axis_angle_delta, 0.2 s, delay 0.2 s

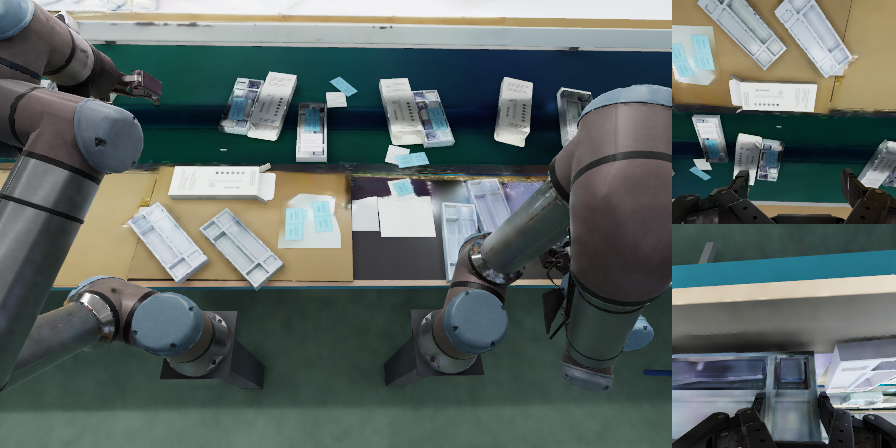R 240 -629 67, 88 -6 -47, 8 100 2, 55. L 375 367 436, 50 0 -86, -2 100 -1, 88. Camera -175 -5 930, 49 -3 -87, -1 -100 2

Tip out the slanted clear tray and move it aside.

right position: -2.3 -0.4 -1.1; rotation: -0.04 -1.00 -0.06 21.1; gripper: 1.5
